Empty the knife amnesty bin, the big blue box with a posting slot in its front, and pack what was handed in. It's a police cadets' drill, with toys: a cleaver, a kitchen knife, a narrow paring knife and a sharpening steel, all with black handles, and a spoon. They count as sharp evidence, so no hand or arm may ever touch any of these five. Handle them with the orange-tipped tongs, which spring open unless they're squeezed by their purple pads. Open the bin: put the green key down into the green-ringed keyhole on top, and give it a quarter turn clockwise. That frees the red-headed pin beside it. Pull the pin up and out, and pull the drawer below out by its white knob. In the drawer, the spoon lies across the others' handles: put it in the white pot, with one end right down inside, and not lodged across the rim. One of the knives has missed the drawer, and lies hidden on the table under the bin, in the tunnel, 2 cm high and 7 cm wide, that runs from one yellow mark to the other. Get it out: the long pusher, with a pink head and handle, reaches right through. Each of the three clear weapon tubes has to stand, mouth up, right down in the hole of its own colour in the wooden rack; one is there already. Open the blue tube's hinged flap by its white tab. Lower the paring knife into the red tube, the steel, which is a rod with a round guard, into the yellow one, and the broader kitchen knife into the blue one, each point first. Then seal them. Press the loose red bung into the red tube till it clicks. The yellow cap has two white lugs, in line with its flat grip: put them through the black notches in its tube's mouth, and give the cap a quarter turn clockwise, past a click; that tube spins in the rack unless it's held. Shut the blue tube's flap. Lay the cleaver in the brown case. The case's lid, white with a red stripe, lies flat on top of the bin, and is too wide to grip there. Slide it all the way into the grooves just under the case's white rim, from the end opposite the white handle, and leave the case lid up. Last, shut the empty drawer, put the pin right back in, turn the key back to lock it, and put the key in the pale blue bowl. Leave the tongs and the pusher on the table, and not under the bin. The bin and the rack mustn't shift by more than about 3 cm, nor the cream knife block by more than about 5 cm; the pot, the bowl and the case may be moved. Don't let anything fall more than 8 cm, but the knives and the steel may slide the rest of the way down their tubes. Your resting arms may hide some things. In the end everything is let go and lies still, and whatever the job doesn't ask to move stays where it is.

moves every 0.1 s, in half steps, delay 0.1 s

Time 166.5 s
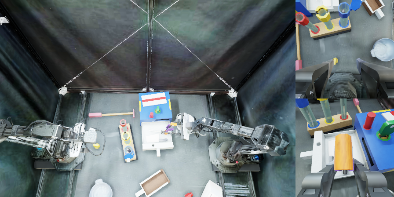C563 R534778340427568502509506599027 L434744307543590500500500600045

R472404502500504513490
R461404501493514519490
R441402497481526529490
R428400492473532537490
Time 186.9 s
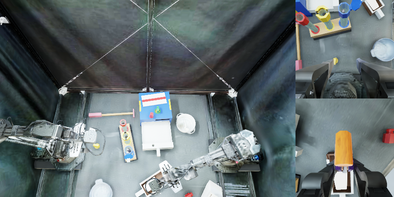C563 R536787274503600506548504412027 L434744307543590500500500600045

R501524502
R501518502
R500512500
R500508500
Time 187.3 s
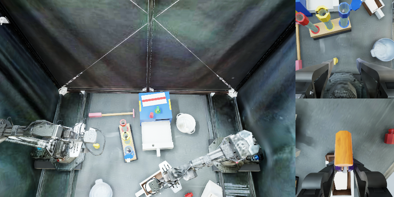C563 R536790274503600506548504412027 L434744307543590500500500600045

R501506502
R501506502
R501506502
hold
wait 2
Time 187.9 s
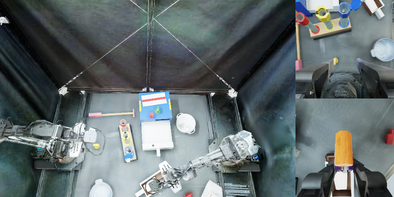C563 R536791274503600507548504412027 L434744307543590500500500600045

hold
hold
R500500500500500500514
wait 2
R500500500500500500488
R500500500500500500487
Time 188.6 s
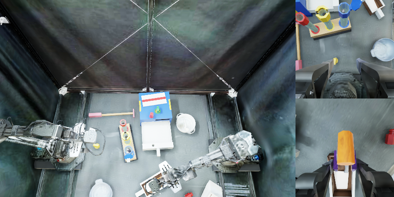C563 R536791274504600507548504412039 L434744307543590500500500600045

R500500500500500500491
hold
hold
hold
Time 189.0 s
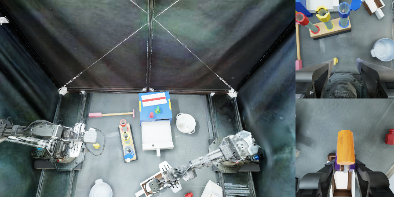C563 R536791274504600507548504412032 L434744307543590500500500600045

R500478500500500500507
R500454500
R497430499
R489414496496500506500
R492414497494498510500
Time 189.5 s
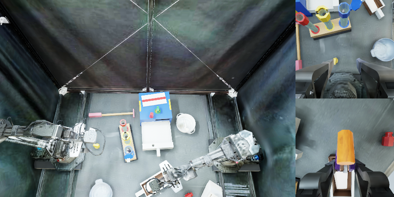C563 R537786274506599508548504412032 L434744307543590500500500600045

R496420500492496511500
R503446507486492518500
R510470517482490522500
R528504531474486530500
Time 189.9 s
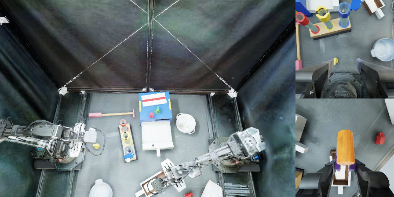C563 R538777274501600503552502414032 L434744307543590500500500600045

R540526538466482536500
R542534538464482537500
R540536538465484534500
R535532532468486531500
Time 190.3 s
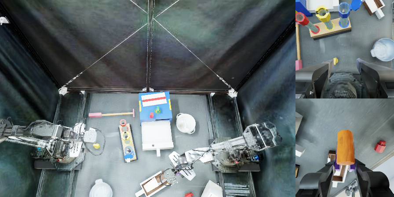C563 R545782280483597483564497423032 L434744307543590500500500600045

R532530529471490527500
R529526524474494524500
R526524523476494520500
R526522521476494520500
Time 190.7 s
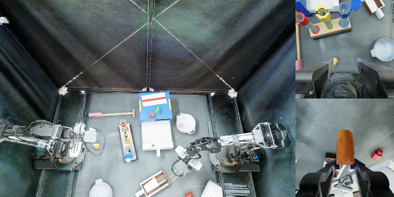C563 R552788285471589465573497432032 L434744307543590500500500600045

R526522521477494517500
R526522518477496517500
R526524518475494516500
R529528519474492515500
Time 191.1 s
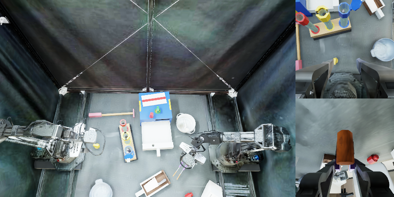C563 R556792289463580453579499438032 L434744307543590500500500600045

R530528521472492516500
R528532518474494515500
R527534514477496511500
R518540505483498506500
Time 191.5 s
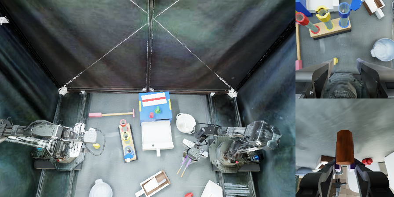C563 R561797293459569440583502445032 L434744307543590500500500600045

R511544499487500502500
R508542494491502500500
R507540497494504496500
R505524497496504495500
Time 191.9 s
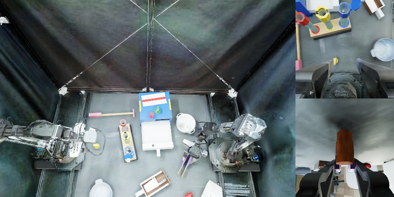C563 R562804294458564436584502446032 L434744307543590500500500600045

R505510496
R505504496
R505502496
R505502496
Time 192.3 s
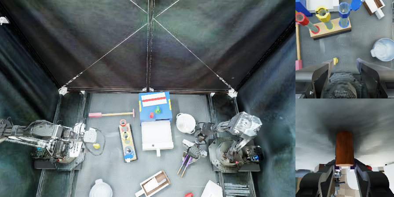C563 R562806294458565436584501445032 L434744307543590500500500600045

R505502496
R505502496
R505500496
R505502496
R505502496497500499530
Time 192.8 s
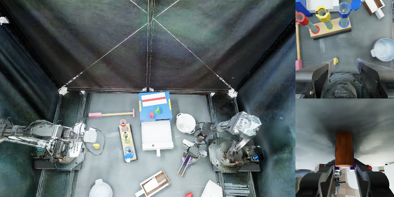C563 R562806294458564436583500445031 L434744307543590500500500600045

R505502496497500499530
R504500498500500500517
hold
hold
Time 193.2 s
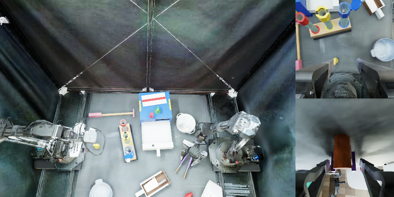C563 R563807293458564436584499445060 L434744307543590500500500600045

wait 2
R496474502
R495448503
R494434501505500497492
R496432497512502492492
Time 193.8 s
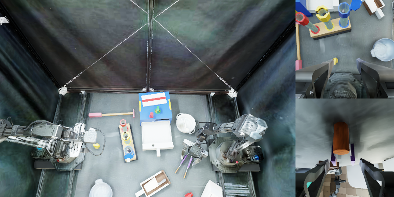C563 R563801293458565436583498444059 L434744307543590500500500600045

R493444490518502487495
R490456485524500484500
R488464479525502484500
R485466478526502485500
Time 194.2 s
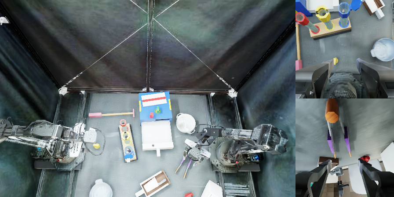C563 R564793291464575444580494440053 L434744307543590500500500600045

R484468475524502486500
R481470474524502486500
R480472467524502484500
R478472464524502486500
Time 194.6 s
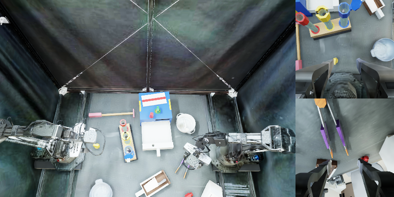C563 R564789287473586457576491435053 L434744307543590500500500600045

R478474459526502485500
R477474456526502485500
R474478446526504481500
R474482437529506477500
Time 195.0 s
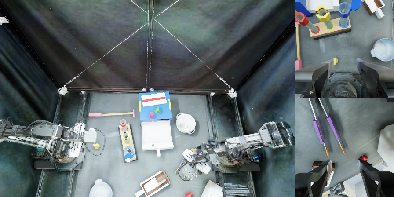C563 R563787280484594471571491430053 L434744307543590500500500600045

R474488422534506473500
R473490411536506469500
R473500406539508466500
R474508404542510462500
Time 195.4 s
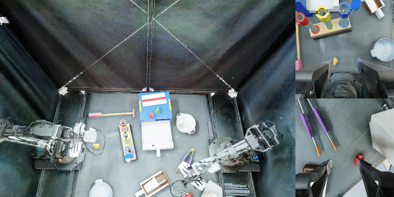C563 R562786269501599489565491424053 L434744307543590500500500600045

R476520407542512462500
R478528413540512463500
R482532429534510468500
R482532440531508472500
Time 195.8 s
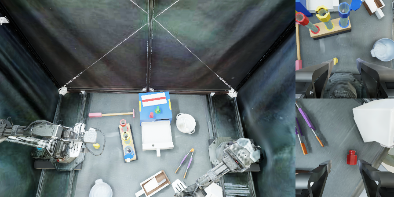C563 R560792254531594517555497416053 L434744307543590500500500600045

R486528456525508477500
R489526463518506482500
R489516472513504490500
R491510476508502494500
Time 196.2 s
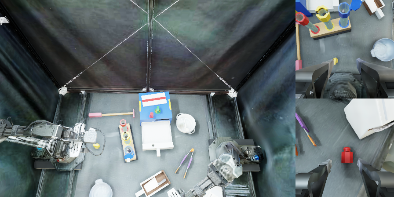C563 R559798249547583530550502413053 L434744307543590500500500600045

R491500480
R491496482
R490492483496500506500
R490490485496500506500
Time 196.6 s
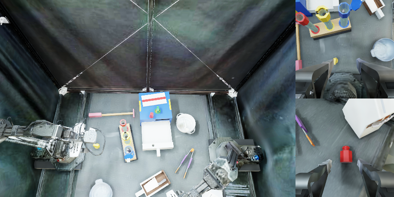C563 R559800249551580532549504413053 L434744307543590500500500600045

R490490485496498506500
R490492485496498506500
R494492487
R497494493
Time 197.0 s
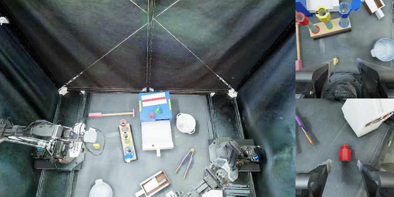C563 R558800247550581531549503413053 L434744307543590500500500600045

R496494497
R497496499
R497496499
R497496499
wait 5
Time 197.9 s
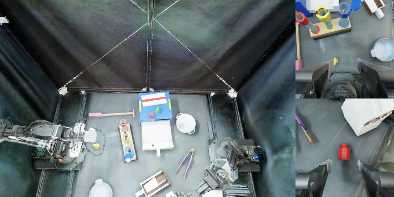C563 R558799247549582531550504413053 L434744307543590500500500600045

hold
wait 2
R507514506
R515526508
R516522510
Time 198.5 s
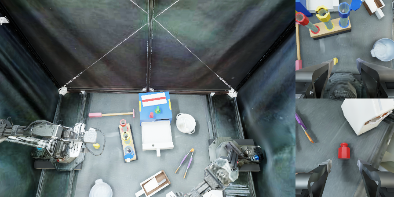C563 R558800247548582531550504413053 L434744307543590500500500600045

R519524511501502497500
R521524512
R521524512
R518518509
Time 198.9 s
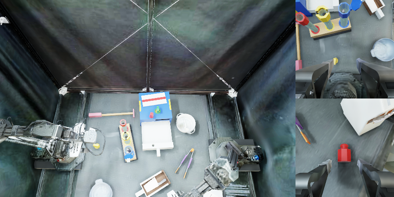C563 R560804248548583530549503413053 L434744307543590500500500600045

R516516510
R516516510
R518518509
R518518509
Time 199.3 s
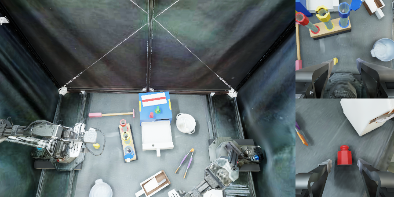C563 R561806249548583530549504413053 L434744307543590500500500600045

R515514508
R514510507
R512506506
R511506504
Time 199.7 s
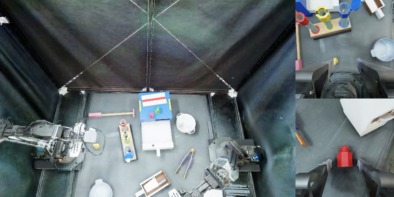C563 R562808249548583530548504413053 L434744307543590500500500600045

R511504504
R511504504
R509504505
R508504503
R504502500
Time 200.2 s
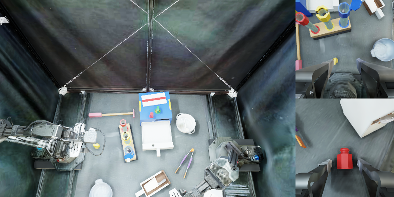C563 R563808250549582530548504413053 L434744307543590500500500600045

hold
hold
hold
hold
R500500500500502500460
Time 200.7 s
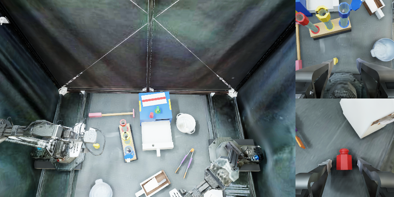C563 R563808250549582530549503413053 L434744307543590500500500600045

R500500500500502500460
R500500500500500500462
R498502501501500502472
R498502501501500502472
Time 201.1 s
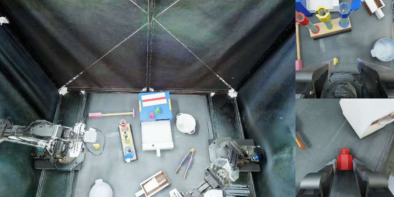C563 R563808250549582530549503413029 L434744307543590500500500600045

R500500500500500500472
R499474503
R497446504
R480408518493498512490
R460386532485494525490
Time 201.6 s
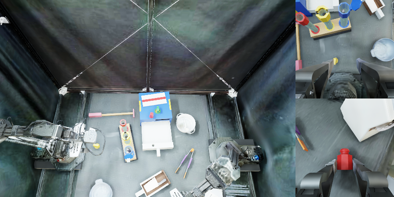C563 R564803250549582531549503413029 L434744307543590500500500600045

R439378553479494534490
R428380572478494537490
R416390584476496538490
R412398590477496540490
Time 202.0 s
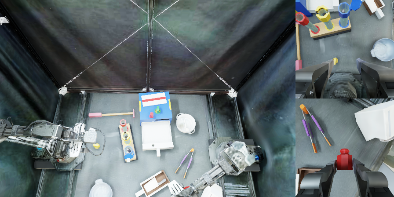C563 R554782258530593522554502416029 L434744307543590500500500600045

R406410596477494540490
R402418597477494540490
R395428601475496541490
R387430602474496543490
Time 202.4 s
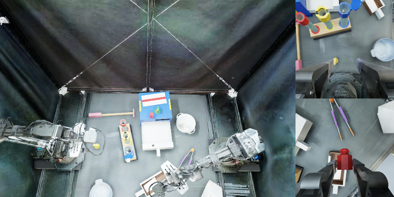C563 R538767275507599508558502419029 L434744307543590500500500600045

R382438605474496543490
R382444607474496543490
R381452609474496543490
R380458610472496544490
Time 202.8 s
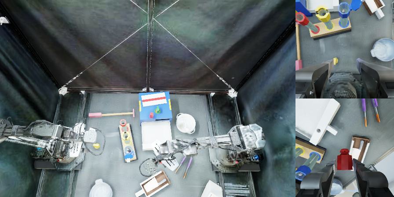C563 R519757293483598492562505422029 L434744307543590500500500600045

R378470611472496544490
R377480614471496542490
R375486615470496543490
R376490616468496544490
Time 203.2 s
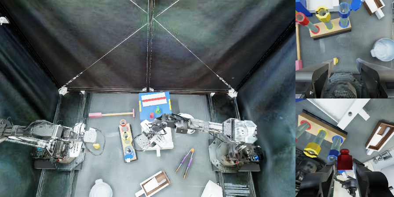C563 R502752309462590478565509425029 L434744307543590500500500600045

R378494616467496547490
R381498614466496549490
R397502600467496547490
R412502586468496544490
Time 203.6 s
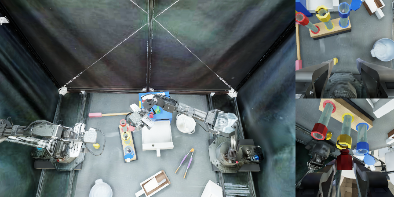C563 R480752330440568458567514427029 L434744307543590500500500600045

R437506563474498534490
R453512546479500526490
R473518526487500515490
R484526518493502508490
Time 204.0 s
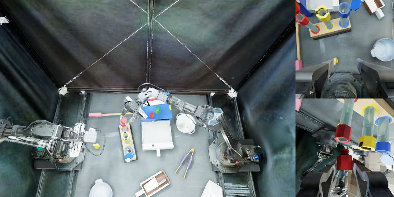C563 R470755339431550448566517427029 L434744307543590500500500600045

R491514513496502506490
R495508513
R498506514
R498506514
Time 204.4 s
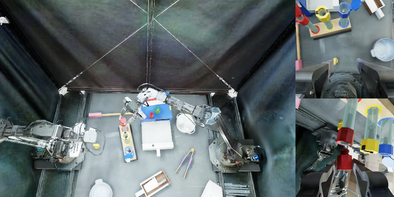C563 R469756339430547447567518428029 L434744307543590500500500600045

R498508514
R499502512
R499500507
hold
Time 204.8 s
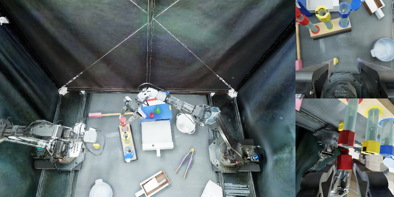C563 R469757340429547447566517427029 L434744307543590500500500600045

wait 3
R498504501
R498510501501500497490
R502510499499500494490
R504508498499500489490
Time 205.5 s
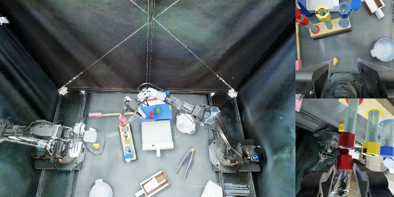C563 R469759341429547447566516426029 L434744307543590500500500600045

R499504498498500486490
R497502499497500484490
R496502495499498483490
R496502495499498483490
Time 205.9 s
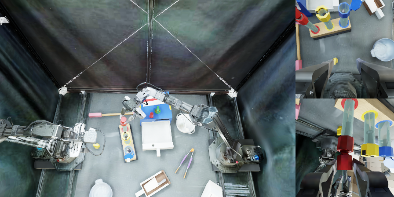C563 R469760342433552447566508425029 L434744307543590500500500600045

R493508494499498483490
R492514493498498486490
R495512494500498491490
R497510495
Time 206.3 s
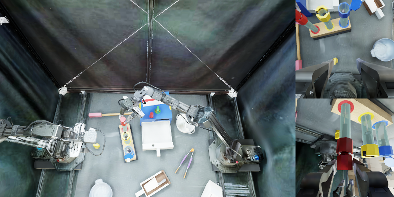C563 R468762342438557446566500425029 L434744307543590500500500600045

R497510493
R497514495
R498518492
R498518492
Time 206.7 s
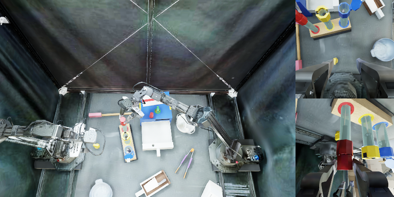C563 R468763342438557446566500425029 L434744307543590500500500600045

R501516493
R503518492502496495490
R503518492502496495490
R501518493
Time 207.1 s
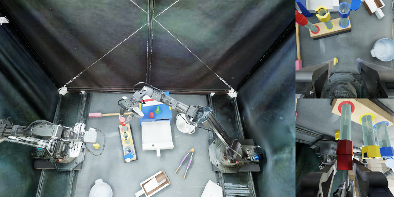C563 R468763342438556445566500425029 L434744307543590500500500600045

R502518495
R502518495
R502518495
R500516496
R501516497
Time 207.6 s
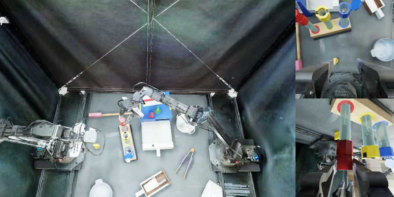C563 R468763341438556445567500426029 L434744307543590500500500600045

R502516499
R502516499501500497522
R502516499501500497522
R501514497501500497518
hold
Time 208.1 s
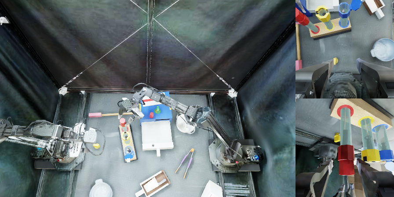C563 R468766342440558445567500426049 L434744307543590500500500600045

R500496496
R500496496
R500492496
R511472510 L498498487501496497461
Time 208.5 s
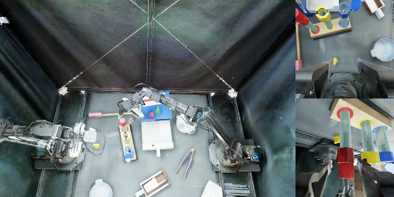C563 R468767342440558445567499426050 L434744307543590500500500600045

R525454524 L498496477502494495461
R534422535499504507500 L497492457505494491475
R538392546500510513500 L498492450506492490495
R532368531493520519500 L503492441507490488500
